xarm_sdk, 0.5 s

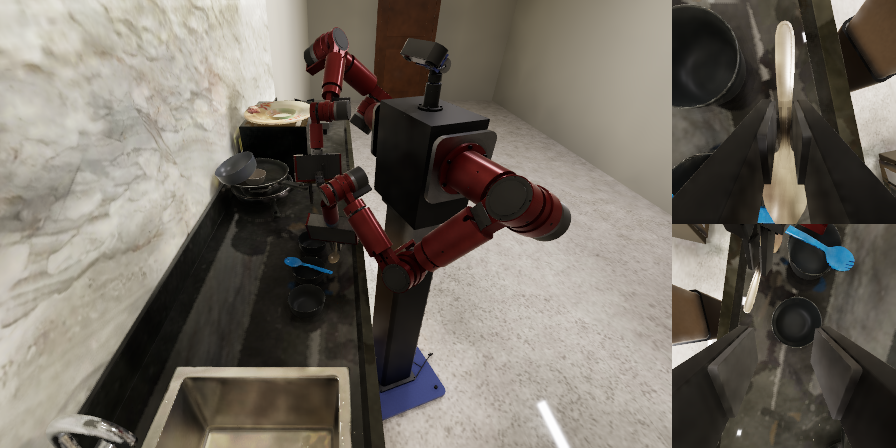R 319 -92 184, 8 31 -95, 99 -16 3, 39. L 303 34 77, -22 -36 -91, -85 52 0, 11. Camera 587 818 730, -28 -78 -56, -94 34 0
right.set_servo_cartesian([318.6, -92.4, 184.1, 178.1, -18.5, 81.4])
right.set_gripper_position(424)
left.set_servo_cartesian([302.8, 34.2, 76.7, 179.9, -24.9, -121.3])
left.set_gripper_position(124)

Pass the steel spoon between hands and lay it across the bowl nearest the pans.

right.set_servo_cartesian([311.0, -62.2, 158.1, 179.4, -24.2, 72.4])
right.set_gripper_position(379)
left.set_servo_cartesian([340.3, 24.1, 127.7, 179.3, -31.1, -107.2])
left.set_gripper_position(0)
